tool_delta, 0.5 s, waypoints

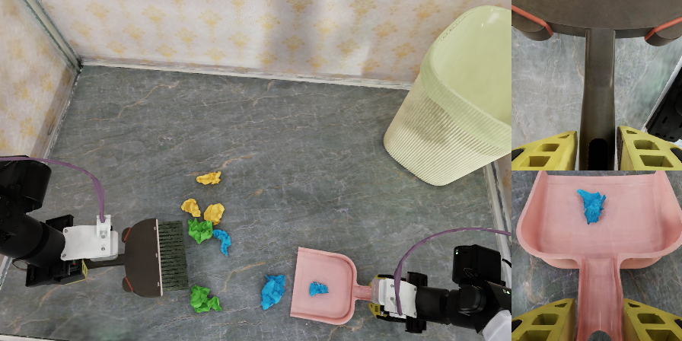R 235 699 25, -63 76 16, 15 -9 98, 25. L -313 605 74, 8 99 -11, 24 -12 -96, 23. Camera 757, 0 92 39, 100 0 0

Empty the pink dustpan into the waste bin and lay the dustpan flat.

R495472509511500509475 L477473513504493543477
